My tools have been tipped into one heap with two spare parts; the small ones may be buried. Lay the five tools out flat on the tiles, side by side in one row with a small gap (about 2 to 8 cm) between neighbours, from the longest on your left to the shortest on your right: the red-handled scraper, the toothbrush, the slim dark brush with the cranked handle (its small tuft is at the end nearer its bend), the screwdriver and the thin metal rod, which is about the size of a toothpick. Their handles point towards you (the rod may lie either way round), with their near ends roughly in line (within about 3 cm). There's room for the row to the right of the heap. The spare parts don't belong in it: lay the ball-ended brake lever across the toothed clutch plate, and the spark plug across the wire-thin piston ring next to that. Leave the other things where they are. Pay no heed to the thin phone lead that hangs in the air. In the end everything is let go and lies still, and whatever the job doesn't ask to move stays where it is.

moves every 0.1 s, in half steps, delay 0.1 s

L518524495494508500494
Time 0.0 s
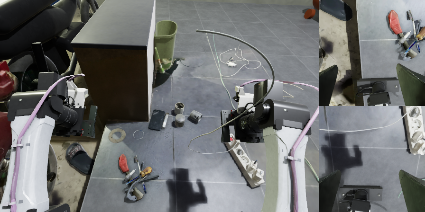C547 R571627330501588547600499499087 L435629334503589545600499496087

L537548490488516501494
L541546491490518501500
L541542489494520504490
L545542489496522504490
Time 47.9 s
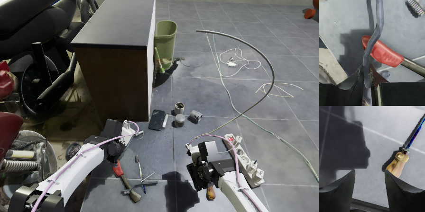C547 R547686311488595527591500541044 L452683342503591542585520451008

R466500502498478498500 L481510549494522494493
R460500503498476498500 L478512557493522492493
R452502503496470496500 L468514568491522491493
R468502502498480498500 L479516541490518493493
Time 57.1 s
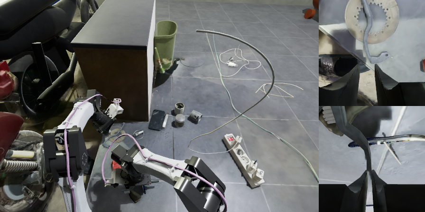C547 R493694313502600499486502599005 L436686374524594524571500429022

R485474509504498506495
R485474509504498506495
R485476509504498506495
R490480507504500506495
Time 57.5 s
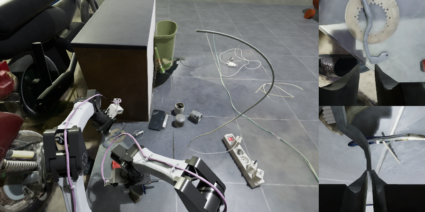C547 R492692314501600499486501599005 L436686374524594524571500429022

R494486504
R496490502
R498496500
hold
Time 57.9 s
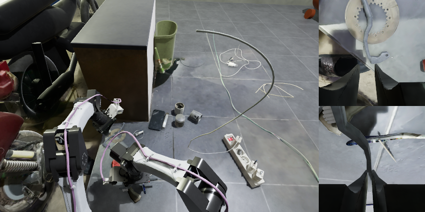C547 R492691314499600501486499599005 L436686374524594524571500429022

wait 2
R520504497498512498495
R540506497496522496495
R553510493496536496495
R561514490494548496495
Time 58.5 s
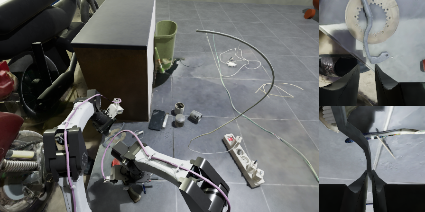C547 R495689315499600501492499600005 L436686374524594524571500429022

R561518486494554496495 L511506483496514502500
R557516486496556498495 L524510465492526505500
R555516485496556498495 L529510452490540507505
R553516485496556498495 L531502450491550511505
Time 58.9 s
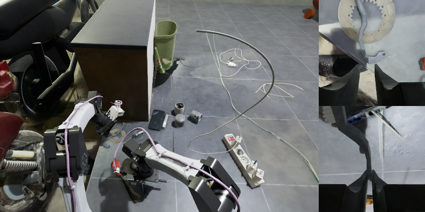C547 R503690315499600500514500599005 L438688371525595520567498426023

R553518487496558498495 L523498451495554514507
R553518487496558498495 L517500453497556516500
R553516487496558498495 L515502451497556518506
R551516485496558500495 L513502451497558518500
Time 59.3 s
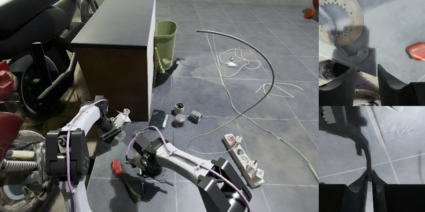C547 R512690314499600501544500590005 L444689362524597509543497410032

R549516485498556500495 L513502451497558520505
R549518485496556498495 L511502453497558520500
R549518485496556498495 L511504451499558520505
R551518487496558498495 L509504450499558520500
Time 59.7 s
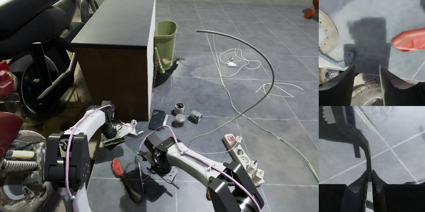C547 R519690314499600502566500575005 L447690353519598501517497401037

R551518485496558498495 L509504452501558520505
R549516487496556498495 L509504454503558520500
R549518485496556498495 L509504458503558520506
R549518485496556498495 L508504460505558520500
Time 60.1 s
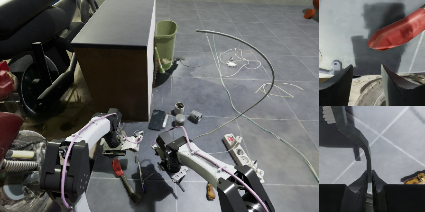C547 R527690314499600502584500554005 L451691344511599496489497401043

R549518485496556498495 L508504460505558520505
R549518487496556498495 L509504458507558520500
R549518487496556498495 L508504460507556520505
R549518487496554498495 L508506460507556520500
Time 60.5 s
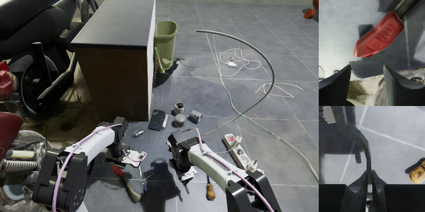C547 R535690313499600502596500528005 L454692336503600497461499408049

R547518487496554498495 L508506460507556520506
R547518487496554498495 L508506460509556521500
R547522487496554498495 L508506460511556519505
R547526485496554498495 L508506460511556519500
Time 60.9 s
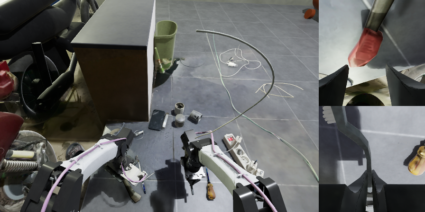C547 R542690313499600503600501502005 L457693328497600503437500422056

R535550484494544498495 L505500476509544517500
R525566482492532496495 L501496492507532514500
R517572477488522495495 L498494504507524512500
R516562473484516495495 L496496502505516510500
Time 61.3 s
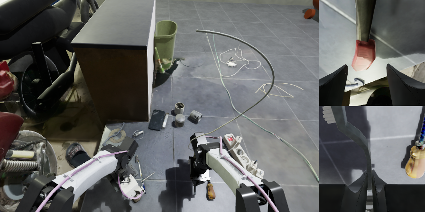C547 R546694314499600506599502485005 L459693325494600508425501434057

R512558475486512495495 L496498502503512508500
R509554479488508495495 L494500502501508508500
R509552477488508495495 L494502502501506508500
R510548473486506495495 L494502502499504508500
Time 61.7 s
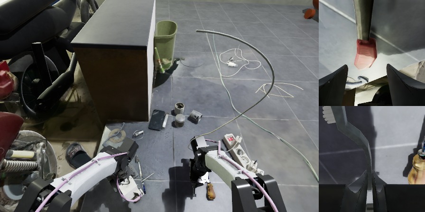C547 R546701314499600505598502482005 L459693325494599510422502437057

R507534478490506495495 L494500502499504508500
R505524486492504496495 L494500502500502506500
R503518490494504496495 L496502502
R500516496496502496495
